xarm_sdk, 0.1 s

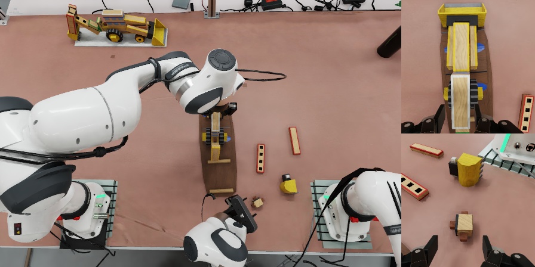R -29 -139 56, 34 -62 -71, -88 -48 0, 65. L 300 -8 210, 0 0 -100, -2 -100 0, 44. Camera -49 27 1057, 31 3 -95, 0 -100 -3
right.set_servo_cartesian([-28.6, -139.3, 56.4, 179.8, -45.1, -61.3])
right.set_gripper_position(624)
left.set_servo_cartesian([300.5, -8.2, 209.8, -179.8, 0.3, -1.0])
left.set_gripper_position(426)

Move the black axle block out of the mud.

right.set_servo_cartesian([-26.4, -138.3, 58.2, 180.2, -45.1, -61.2])
right.set_gripper_position(621)
left.set_servo_cartesian([300.4, -8.2, 209.8, -179.7, 0.3, -1.0])
